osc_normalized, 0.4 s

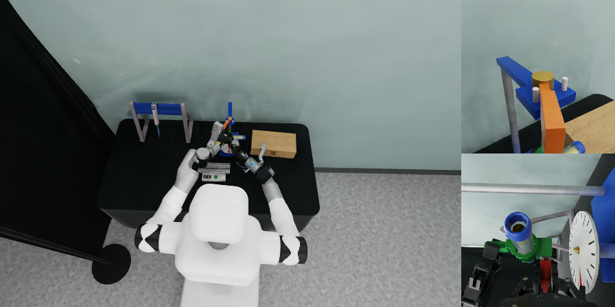R 580 8 121, 65 76 0, 0 0 -100, 14. L 612 20 197, 85 -43 -32, -45 -89 0, 16. Camera -157 -39 1333, 49 3 -87, 8 -100 1

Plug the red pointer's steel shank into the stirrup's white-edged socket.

[0.044, 0.008, 0.000, 0.000, 0.000, 0.000, 1.00, 0.000, 0.000, 0.000, 0.000, 0.000, 0.000, 0.93]
